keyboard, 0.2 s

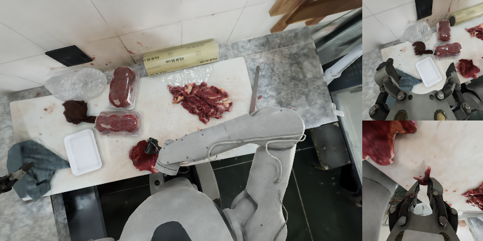R -28 738 -84, 1 100 -1, 32 0 95, 19. L -531 470 -85, 10 55 83, 99 2 -13, 121. Camera 782, 0 100 7, 100 0 0

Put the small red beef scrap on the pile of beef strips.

R> r2 w1 x19
